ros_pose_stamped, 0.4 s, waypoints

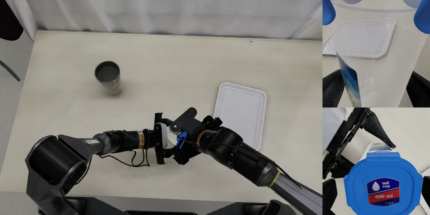R 217 -62 203, 28 23 -93, 69 -72 3, 98. L 241 -36 108, 20 -88 -42, -95 -8 -29, 73. Camera 52 18 912, 34 1 -94, 3 -100 0
right_pose: {position: {x: 0.2167, y: -0.0619, z: 0.2033}, orientation: {x: -0.911, y: -0.369, z: -0.176, w: 0.054}}
right_gripper: {position: 0.0981}
left_pose: {position: {x: 0.2414, y: -0.0357, z: 0.1084}, orientation: {x: 0.564, y: -0.627, z: 0.469, w: 0.262}}
left_gripper: {position: 0.0727}

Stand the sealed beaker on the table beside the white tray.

right_pose: {position: {x: 0.2198, y: -0.0638, z: 0.1870}, orientation: {x: -0.907, y: -0.363, z: -0.203, w: 0.061}}
right_gripper: {position: 0.0994}
left_pose: {position: {x: 0.2418, y: -0.0353, z: 0.1083}, orientation: {x: 0.562, y: -0.626, z: 0.471, w: 0.265}}
left_gripper: {position: 0.0545}
